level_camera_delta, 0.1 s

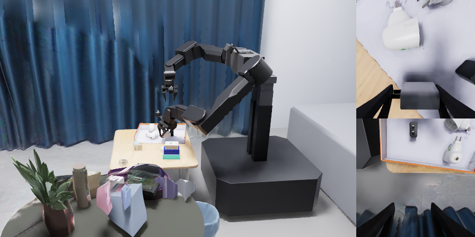R -54 620 2053, 1 100 0, -99 1 -11, 52. L -81 776 1851, -27 94 21, 64 1 76, 61. Camera 824, 0 34 94, 100 0 0

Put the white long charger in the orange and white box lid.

R500500500500500500502 L509501511501503500493
